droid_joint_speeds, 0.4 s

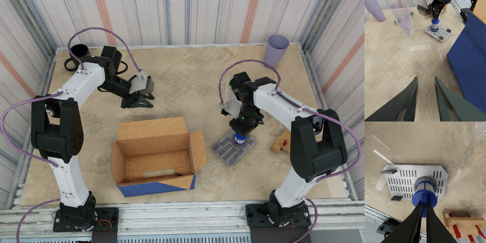R joints 19 96 67 -62 0 -23, 271 -215 78, -2 -1 -100, 67 -75 -1, 8. L joints -12 111 89 -60 50 81, 356 101 155, -7 -76 -64, -100 9 0, 29. Camera -169 -2 936, 50 0 -87, -2 -100 -1

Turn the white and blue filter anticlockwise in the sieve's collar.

[0.16, 0.28, 0.38, -0.06, 0.00, 0.16, 1.00, 0.00, 0.00, 0.00, 0.00, 0.00, 0.00, 0.67]
